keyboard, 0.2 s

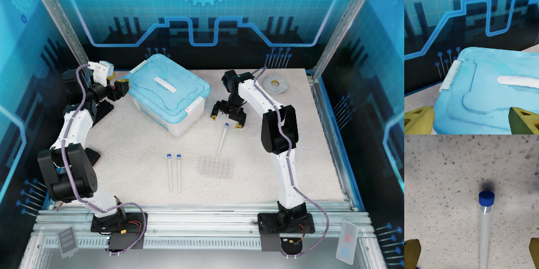R 102 893 579, -21 97 -8, 94 18 -29, 89. L -307 684 637, 48 27 84, 87 0 -50, 60. Camera 953, 0 87 50, 100 0 0

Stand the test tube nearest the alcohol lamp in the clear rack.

L> x1
